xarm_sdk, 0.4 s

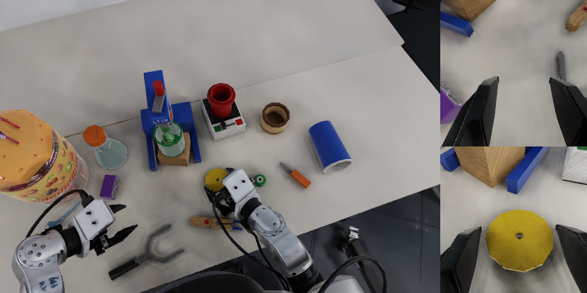R 279 -86 19, 85 32 -41, 33 -94 -4, 63. L 257 123 65, 22 -75 -62, -97 -25 -3, 42. Camera 90 -20 680, 37 -14 -92, -35 -94 0
right.set_servo_cartesian([279.5, -86.2, 19.0, -174.3, -65.7, 14.2])
right.set_gripper_position(665)
left.set_servo_cartesian([256.6, 123.5, 64.9, -176.9, -51.5, -77.8])
left.set_gripper_position(438)

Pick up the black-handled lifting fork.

right.set_servo_cartesian([279.2, -86.0, 18.1, -174.3, -65.7, 14.2])
right.set_gripper_position(845)
left.set_servo_cartesian([177.7, 166.9, 52.5, -179.8, -33.9, -79.4])
left.set_gripper_position(433)
